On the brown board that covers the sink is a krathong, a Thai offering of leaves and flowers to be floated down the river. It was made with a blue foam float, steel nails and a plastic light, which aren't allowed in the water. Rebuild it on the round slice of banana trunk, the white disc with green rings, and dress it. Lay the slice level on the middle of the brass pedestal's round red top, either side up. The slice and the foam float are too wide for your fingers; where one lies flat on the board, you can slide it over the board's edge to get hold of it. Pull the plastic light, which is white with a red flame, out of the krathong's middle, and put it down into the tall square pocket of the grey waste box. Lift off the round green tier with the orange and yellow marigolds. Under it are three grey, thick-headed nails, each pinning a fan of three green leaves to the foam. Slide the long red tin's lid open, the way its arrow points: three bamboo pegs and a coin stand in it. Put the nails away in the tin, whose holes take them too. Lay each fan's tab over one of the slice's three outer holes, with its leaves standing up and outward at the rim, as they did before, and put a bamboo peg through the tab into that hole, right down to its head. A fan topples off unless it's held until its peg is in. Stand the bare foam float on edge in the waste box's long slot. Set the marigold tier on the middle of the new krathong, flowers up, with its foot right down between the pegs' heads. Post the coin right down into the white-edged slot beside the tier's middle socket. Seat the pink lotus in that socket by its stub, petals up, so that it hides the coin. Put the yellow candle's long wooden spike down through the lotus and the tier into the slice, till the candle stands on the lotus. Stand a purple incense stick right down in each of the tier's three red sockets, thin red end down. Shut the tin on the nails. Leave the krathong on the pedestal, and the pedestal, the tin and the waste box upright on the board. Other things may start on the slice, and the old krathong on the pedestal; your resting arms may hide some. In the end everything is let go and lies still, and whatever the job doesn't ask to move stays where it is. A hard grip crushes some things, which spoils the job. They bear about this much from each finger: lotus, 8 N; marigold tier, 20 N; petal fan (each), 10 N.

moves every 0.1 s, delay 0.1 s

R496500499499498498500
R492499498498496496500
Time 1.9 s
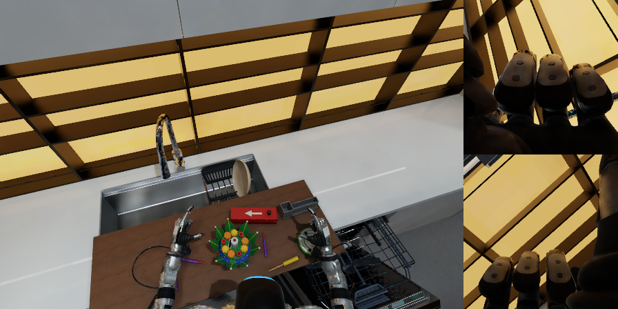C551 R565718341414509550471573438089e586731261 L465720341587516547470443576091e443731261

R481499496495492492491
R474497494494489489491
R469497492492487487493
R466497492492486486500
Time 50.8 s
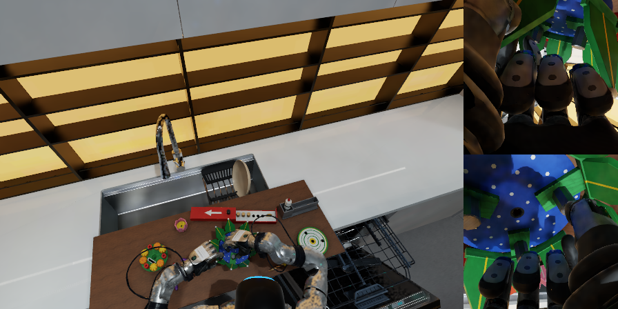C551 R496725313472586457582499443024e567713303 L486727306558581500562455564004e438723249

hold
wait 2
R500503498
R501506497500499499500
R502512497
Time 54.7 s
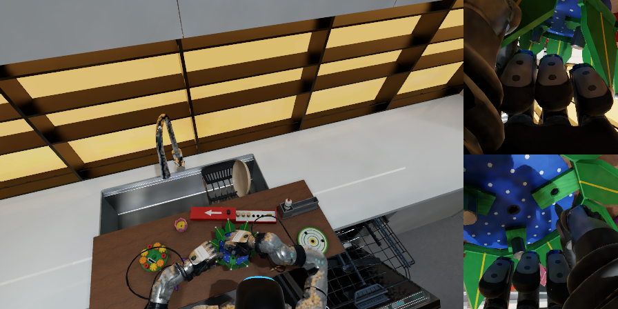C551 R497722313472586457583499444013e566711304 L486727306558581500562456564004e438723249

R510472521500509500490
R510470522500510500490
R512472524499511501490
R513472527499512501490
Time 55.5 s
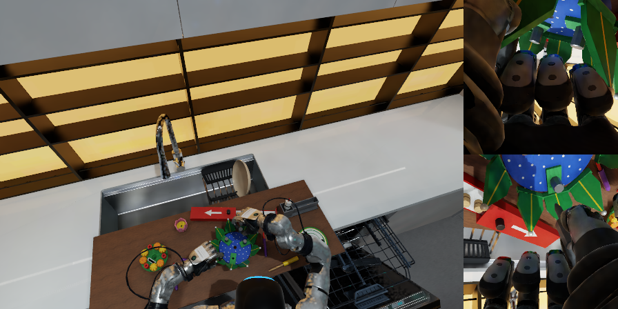C551 R503703328462586467569502427013e567699306 L486726306558581500562456564004e438723249

R518494537502516501490 L500493498
R519497540502517501490 L500488497
R520499541502517501490 L501486496
R520503541502517500490 L501479496
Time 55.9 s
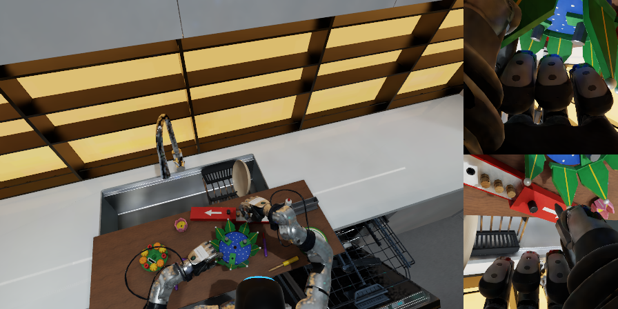C551 R509701340455586474555504416013e568698306 L485725305557582500563456565004e437721249

R521505541502518500490 L501473496
R519505536502516499490 L501472497
R516516530502513499490 L497468498500498498500
R513527524502510499490 L493465500500497498500
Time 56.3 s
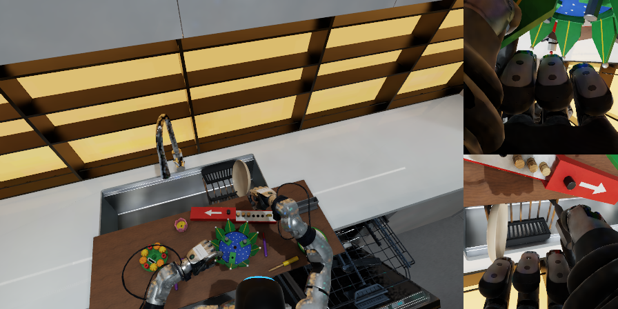C551 R515703353450585484538505408013e568698306 L485716304557582500563457564004e435717249

R510526518502508499490 L493470500501497498500
R507529511501505499490 L487479501501494498500
R504534507501503499490 L479486502500491499500
R504541505 L473488503500489499500
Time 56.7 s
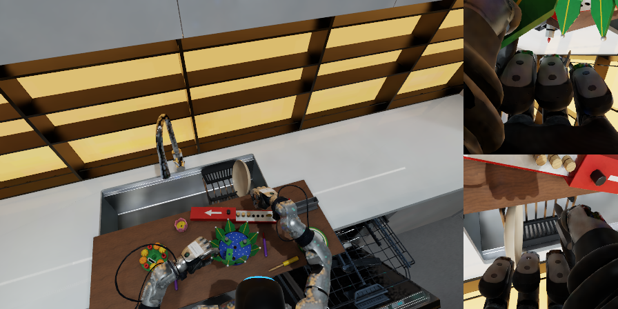C551 R518713358448585489530506405013e568703305 L482708304557582503560456567004e434713248

R501527503 L479491503501491499500
R501527503502501498490 L474494503501489498500
R501532503502501498490 L467497504500486499500
R502538503 L463498504500484498500
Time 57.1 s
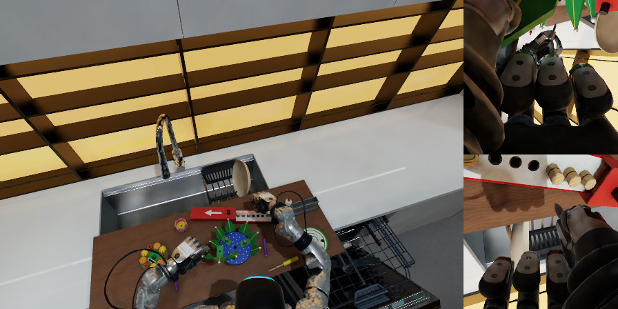C551 R518725359448585490529506404013e569710303 L474706305556582510551456574004e435714245

R502529503 L461498504501484499500
R503522503501501498490 L459498504501483500500
R503517502 L461499504501484500500
R502511501 L460500503501483500500
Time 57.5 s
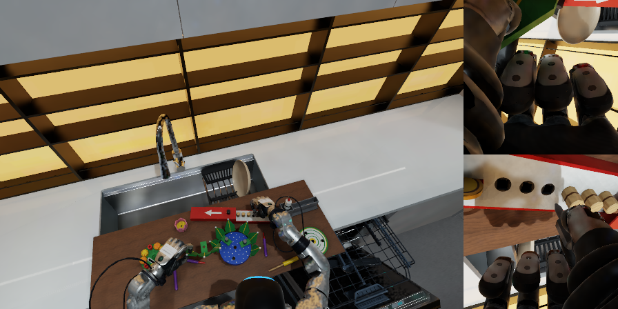C551 R519735360449585491528506404013e569715302 L461705306554582520536456582004e437716242

R502506501 L458500503501482500500
R502503500 L461500503500483500500
R502503500 L460500503500483500500
R501502500 L458500503500483500500
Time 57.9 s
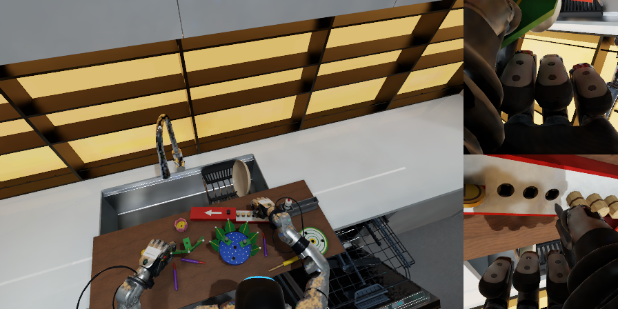C551 R519736360449585491528506404013e569716301 L448705308549581531519455587004e438716241

R501502500 L460500503500484500500
R501502500 L460500503500484500500
L459499503500483500500
L462499503501483500500
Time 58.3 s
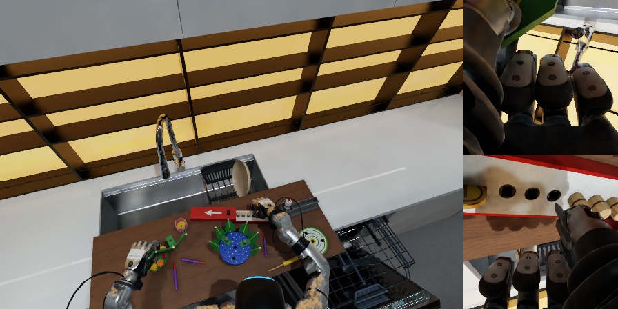C551 R519737360450586491528506404013e569716301 L434706309543581539502456590004e437716241

L461499503501483501500
L459499503501483501500
L461499503500484500500
L460499503500483500500
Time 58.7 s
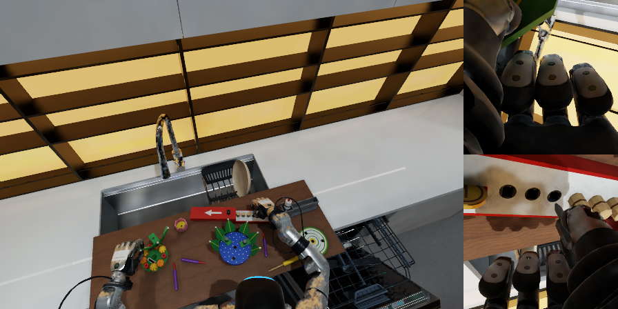C551 R519737360450586491528506404013e569716301 L421706310534581547484456588004e437715242

L459498503500482500500
L461498502501484500500
L462506502501484500500
L463513503500484501500
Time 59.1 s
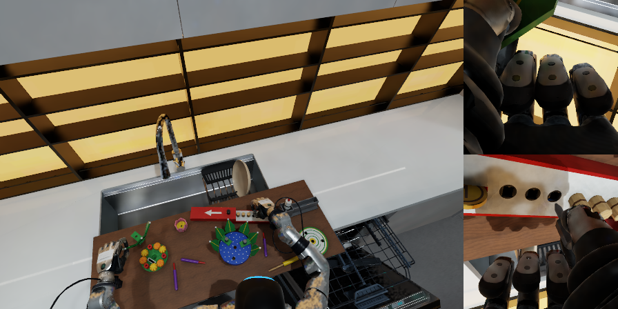C551 R519737360450586491528506404013e569716301 L408706311525581553467455583004e435713244

L473527502499489501500
L484536501499493501500
L494532501
L498533501
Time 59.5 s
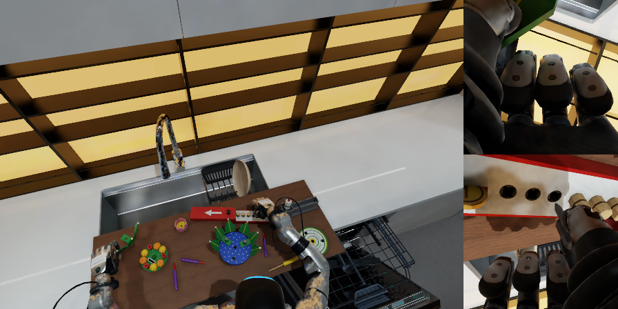C551 R519737360450586491528506404013e569716301 L399715312517581556456455578004e436716245

L500535501
L501536500
L501532501
L501527501
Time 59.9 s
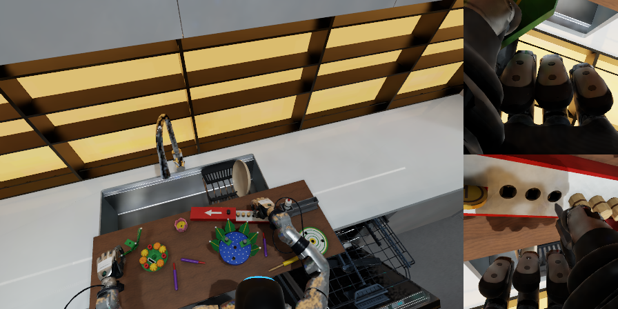C551 R519737360450586491528506404013e569716301 L399727312517581556456455578004e438720245

L501523501
L502519500
L502515501
L501511501
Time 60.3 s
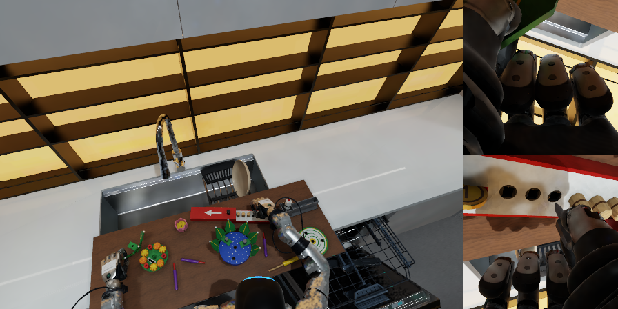C551 R519737360450586491528506404013e569716301 L399734312516581556456455578004e438722246

L501508501
L501508500
L502507501
L502508501
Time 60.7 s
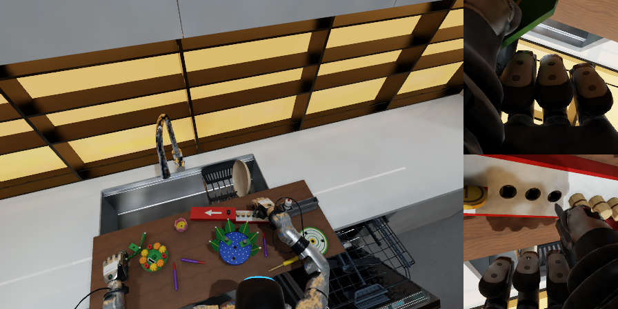C551 R519737360450586491528506404013e569716301 L399738312516581556456455578004e439723247

L501508501
L501505501
L501502501
L502499501
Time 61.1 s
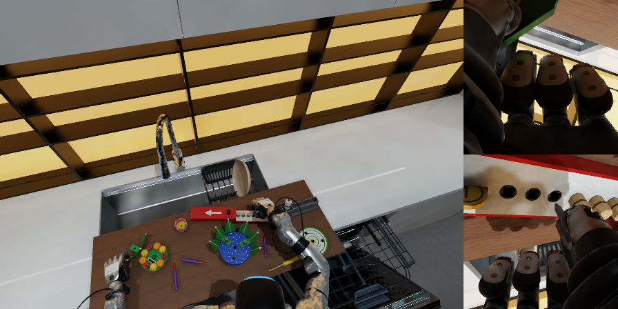C551 R519737360450586491528506404013e569716301 L399740312516581556456455578004e439723248

L502499501
L502499501
L501499501
hold
hold
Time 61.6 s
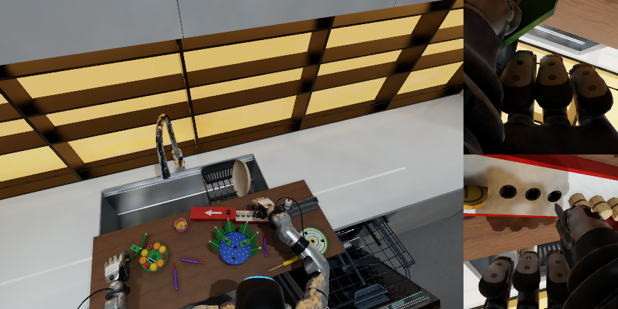C551 R519737360450586491528506404013e569716301 L399740312517581556457455578004e439723248

hold
hold
R500502500501500501490 L500501500
R499504500 L499502500501500499500
R498504500501500502490 L499504500
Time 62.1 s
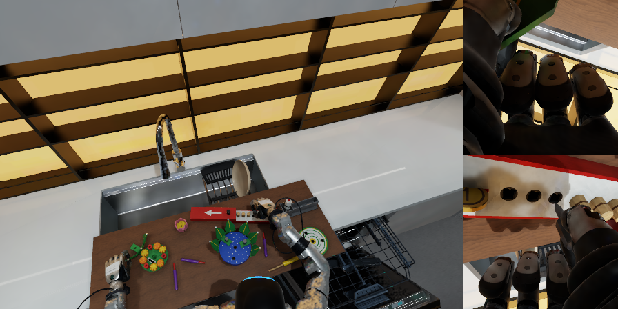C551 R519738360450586491528506404013e569716301 L399740312517581556457455578004e439723248

R497503501 L499506501502500498500
R497502500 L499506501
R498501500 L499506501
L500505500
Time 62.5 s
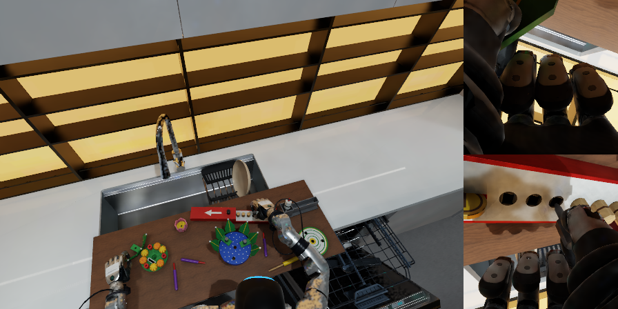C551 R519739360449585492528507404013e569717301 L399742312518580558456454577004e438723249

R499502500 L501504500
R499503500 L501503500
R498505501 L501503500
R498506501 L501503500
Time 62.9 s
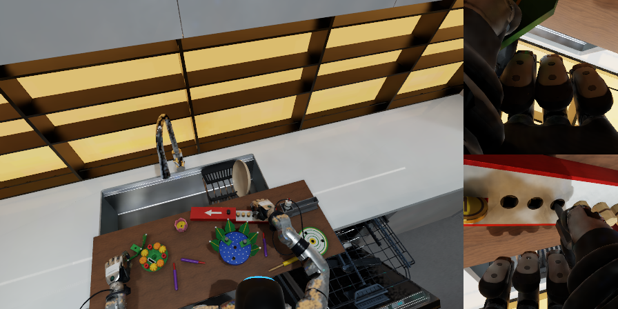C551 R519739360449585492528508404013e569718300 L399742312518579558456453577004e438723250

R498507500 L501503500
R499508500 L501503500
R499508500 L501503500
R499507500 L500503500
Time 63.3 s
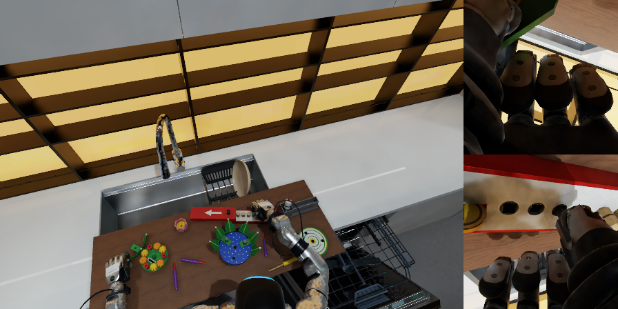C551 R519741360448585492528508404013e569718300 L399742313518579558456453577004e438723250

R499506500 L500503499
R500504500 L500503499
R500503500 L500502499
L500502499
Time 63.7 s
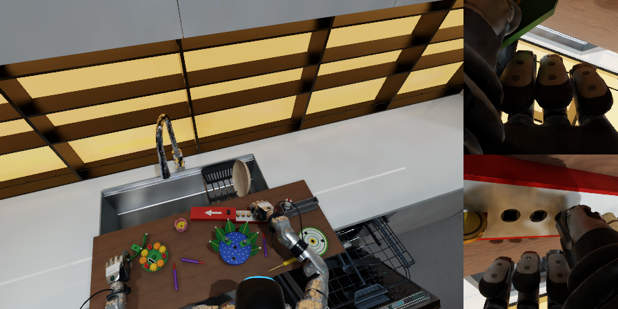C551 R519743360448585492528508404013e569719300 L399742313518579559456453577004e438724250

hold
hold
R499501500500500500514 L500502500500500500525
R499500500500500500511 L500502500500500500525
R500500500500500500506 L499498500502499500512
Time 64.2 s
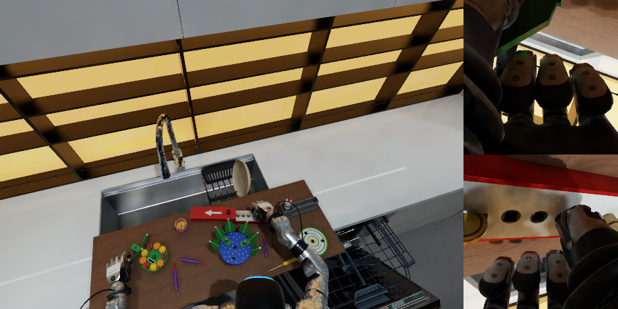C551 R519743360448585492528508404015e569719300 L399744312519581556456456578016e438724250

L499493502504500501500
L499493502503500501500
L499494501
R499494500 L498493499
